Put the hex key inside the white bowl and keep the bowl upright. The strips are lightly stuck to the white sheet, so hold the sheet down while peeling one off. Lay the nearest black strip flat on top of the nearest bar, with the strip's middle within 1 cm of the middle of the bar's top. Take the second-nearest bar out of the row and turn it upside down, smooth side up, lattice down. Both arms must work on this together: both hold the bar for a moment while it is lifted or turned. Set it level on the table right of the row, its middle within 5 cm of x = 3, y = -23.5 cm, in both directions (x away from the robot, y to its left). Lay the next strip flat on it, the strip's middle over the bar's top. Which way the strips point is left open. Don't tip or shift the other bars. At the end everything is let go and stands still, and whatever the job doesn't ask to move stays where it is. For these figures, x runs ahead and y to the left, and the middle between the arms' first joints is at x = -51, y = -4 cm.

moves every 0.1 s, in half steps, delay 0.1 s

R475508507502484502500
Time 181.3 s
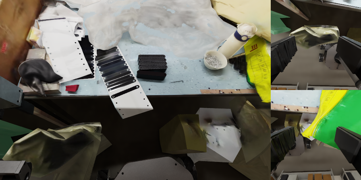C564 R641592305501600499599499513072e669572276 L415601276500600504598499517072e416586236

R452518511502468502500
R427524516501456504490
R412528522503446506490
R408528521503444506491e477496517
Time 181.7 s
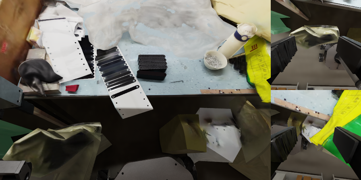C564 R628596309497600502592502539065e664573278 L415601276500600504598499517072e416586236

R408528521503444506492e477494519
R410530522503444505491
R410530522503444505492
R410530522503444506491
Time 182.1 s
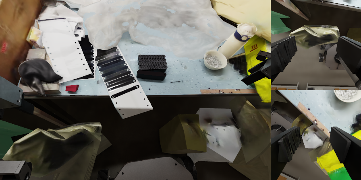C564 R605602315490599502561504579051e656572283 L415601276500600504598499517072e416586236

R410530522503444506492
R408530519503444506491
R408528521505444507492
R408530521505444505490
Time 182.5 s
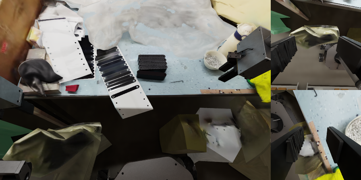C564 R584608321483599500521503598039e645571287 L415601276500600504598499517072e416586236

R408530521503444505492
R406544523501452504493e425496504
R404560525501460504494e416500496
R427562514500478502500
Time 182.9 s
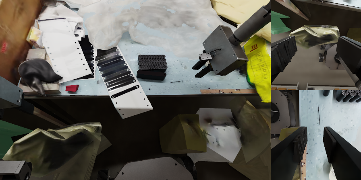C564 R562616326479598495482501598028e632569289 L415601276500600504598499517072e416586236

R456558508
R481532503
R500512498
R506506499
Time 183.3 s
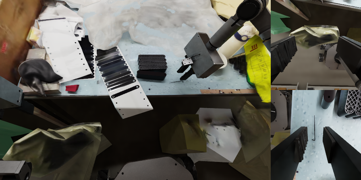C564 R556623328479598495480501598028e624569288 L415601276500600504598499517072e416586236

R504506499
R502504498
hold
R494518497500500500494
R485534494502498500494
R489538492
R495538495
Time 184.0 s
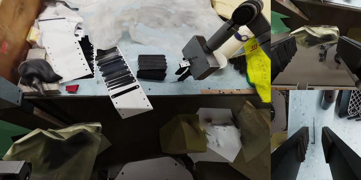C564 R553628327479598496479500598023e623570286 L415601276500600504598499517072e416586236

R500538498e489518480
R500536498e487518480
R500522498
R500510498
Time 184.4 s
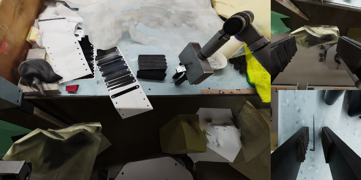C564 R554635327479598496479500598023e622573283 L415601276500600504598499517072e416586236

R500506498
hold
hold
hold
R500500500498500500478
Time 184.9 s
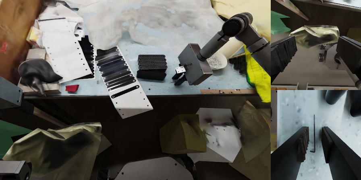C564 R554635327479598496479500598023e622573283 L415601276500600504598499517072e416586236

R498498500498502500478
R500500500500500500505
R500500500500500500505
R500502500500500500505
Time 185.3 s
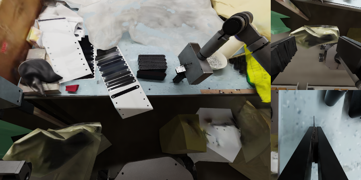C564 R553635327479598495479500598000e622573283 L415601276500600504598499517072e416586236

hold
R500500500500500500505
R500500500500500500505
R500500500500500500513
R500500500500500500513
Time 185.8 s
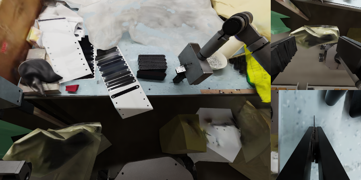C564 R553635327479598495479500598011e622573283 L415601276500600504598499517072e416586236

R500502500
R500504500
R500506500
R500506500e487506490
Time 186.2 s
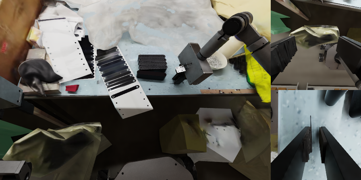C564 R553635327478598495479500598014e621573283 L415601276500600504598499517072e416586236

R500500500
R500500500
R502500500
hold
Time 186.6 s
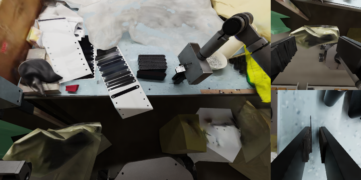C564 R553635327478597496480500598014e620574282 L415601276500600504598499517072e416586236

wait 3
R500500500500500500486
R500500500500500500486
hold
hold
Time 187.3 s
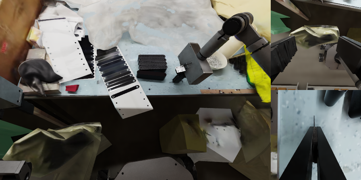C564 R553635327478597495479500598000e620574282 L415601276500600504598499517072e416586236

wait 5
R500488500
R500476500
R500456502
R500440502
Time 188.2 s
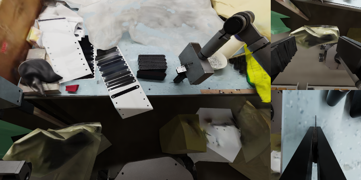C564 R554633326479598495479501598000e620573282 L415601276500600504598499517072e416586236

R498464502
R498490502e493502495
Re493504495
hold
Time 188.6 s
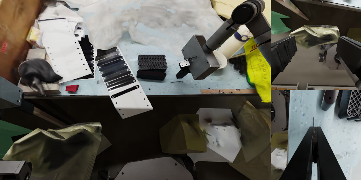C564 R554626327479598496479500598000e620571284 L415601276500600504598499517072e416586236

hold
hold
hold
hold
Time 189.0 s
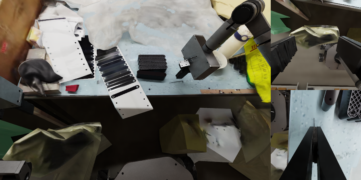C564 R554626327479598496479500598000e619572283 L415601276500600504598499517072e416586236

R498522498500500498515
R497546494500500498515
R499546494
R500540498
R500524498
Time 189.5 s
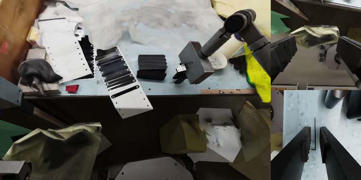C564 R553634327479598496480500598016e619574281 L415601276500600504598499517072e416586236

R500510498
R500504500e493506491
Re493506491
hold
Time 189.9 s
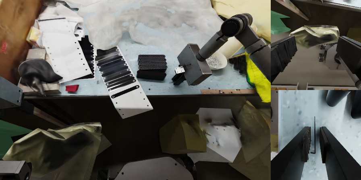C564 R553635326479598496479500598016e618574280 L415601276500600504598499517072e416586236

hold
hold
R500502500502500502494
R500504500504500503494
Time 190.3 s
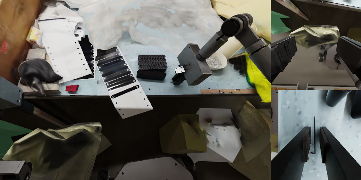C564 R553635326479598496479500598012e618575280 L415601276500600504598499517072e416586236

R502504498
hold
hold
hold
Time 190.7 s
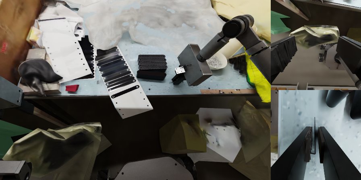C564 R553635326478598497480499598011e619576279 L415601276500600504598499517072e416586236

hold
R500500500500500500490
R500500500500500500490
R508510499
hold
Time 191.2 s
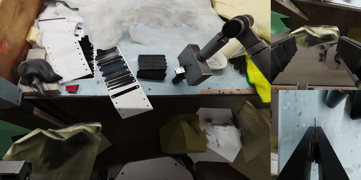C564 R552635326478597497479499598001e619575280 L415601276500600504598499517072e416586236

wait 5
R500488500
R500476500
R500456502
R500440500
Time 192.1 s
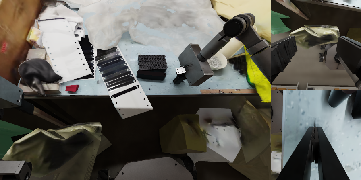C564 R553633325479598496479500598001e619575280 L415601276500600504598499517072e416586236

R498464502
R498492502
hold
hold
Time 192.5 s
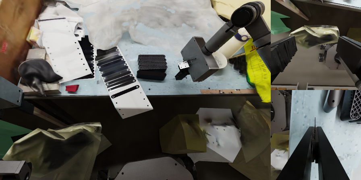C564 R553626326479598497479499598001e620573282 L415601276500600504598499517072e416586236

R522492515500500500506
R546484529
R569476542
R584472550
R589474555
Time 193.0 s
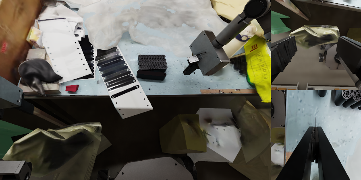C564 R564622333479598496479499598001e625571285 L415601276500600504598499517072e416586236

R591478555
R591490555
R593500556498500500500
R589506553
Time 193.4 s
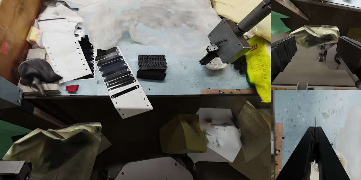C564 R587620345480598495478500598001e636567290 L415601276500600504598499517072e416586236

R587508553e529480512
R565512539e517488506
R545518525
R523512511
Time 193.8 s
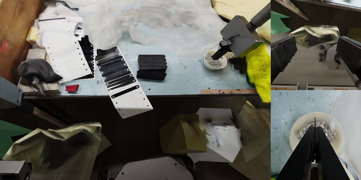C564 R602623354480598495478500598001e642563292 L415601276500600504598499517072e416586236

R506504503
hold
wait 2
R496518499500500500490
R492538499
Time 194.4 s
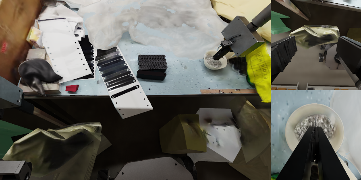C564 R602624355479598496479500598001e642563292 L415601276500600504598499517072e416586236

R496524497500500500516
R501504496500500500516
R500500498500500500505
hold
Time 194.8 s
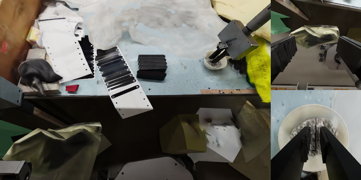C564 R601627355479598496479500598017e641564292 L415601276500600504598499517072e416586236

hold
hold
R494466499
R490432499
R443444490500504512509
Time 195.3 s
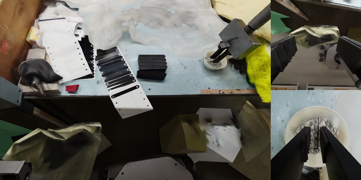C564 R601621354480598495479501598017e640564292 L415601276500600504598499517072e416586236

R400468480499508524509
R385488470496510528513
R381500467496510528511
R379504467496510528512
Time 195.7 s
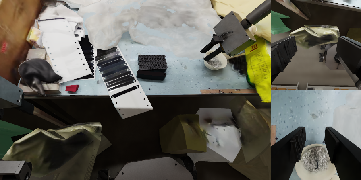C564 R577616349461592496486498599037e634567289 L415601276500600504598499517072e416586236

R379504467496510528510
R383504467496510526512
R391504469496510526510
R420504477497506518506
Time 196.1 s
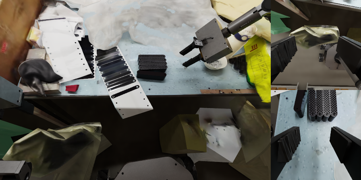C564 R552616343442582499495498600056e627573283 L415601276500600504598499517072e416586236

R448504483496504512500e471512480
R475500492499502506500
R495500495
hold
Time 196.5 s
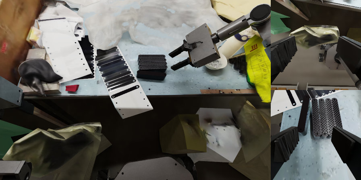C564 R544616341438578499497500600060e622575280 L415601276500600504598499517072e416586236

hold
hold
R476508515508496499492
R452516528517494496492
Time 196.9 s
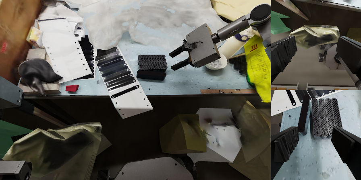C564 R544618342438579500497497600055e620575280 L415601276500600504598499517072e416586236

R440522528521492493486
R435522531523490493488
R461528519513494496495
R487528504
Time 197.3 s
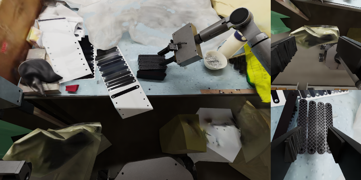C564 R532622348441580508491484598043e615571281 L415601276500600504598499517072e416586236

R500520500
R504512499
R504506501
hold
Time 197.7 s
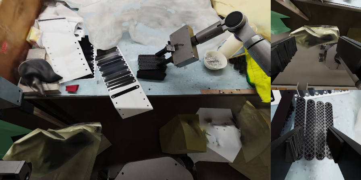C564 R531624349440580508491483598042e614571281 L415601276500600504598499517072e416586236

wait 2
R522502499
R542502500502498500500
R556504504
R562504505
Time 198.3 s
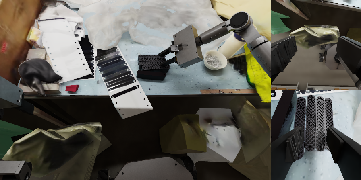C564 R536624349440579509491482598041e617573280 L415601276500600504598499517072e416586236

R556504504
R548504503
R526492502
R506478501
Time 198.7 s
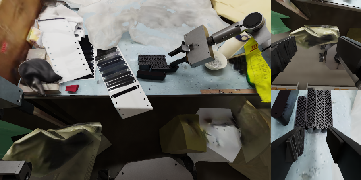C564 R547624350440579509491482598041e624576280 L415601276500600504598499517072e416586236

R520486487490498503500
R536498473479498509500
R536504475477500509500
R532504476479500507500
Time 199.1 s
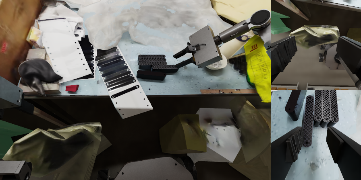C564 R554624345438578497489495599041e627576281 L415601276500600504598499517072e416586236

R518502488489500505500
R504502499
hold
hold
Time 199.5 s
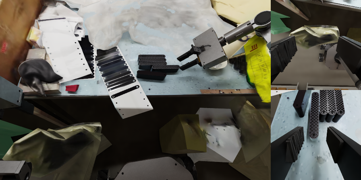C564 R556624344436577494490499599041e629576281 L415601276500600504598499517072e416586236

hold
R488518498500504500500
R478536495500508500500
R479538493
R480534495
R486520498
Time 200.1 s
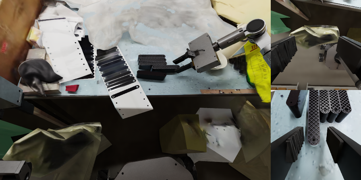C564 R552631343435576496493499600041e627577279 L415601276500600504598499517072e416586236

R490508497
R496504499500500500476
R500502500500500500476
R500500500500500500493
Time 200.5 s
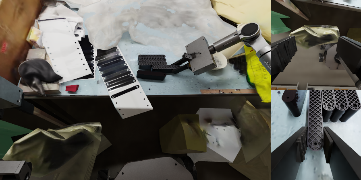C564 R551633342435576496493500600021e626577279 L415601276500600504598499517072e416585237

hold
hold
hold
R500500500500500500507
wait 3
R500486500500500500505 L523498509497498492500
R500472500 L548496517495496481500
R502448502 L584492532491492466500
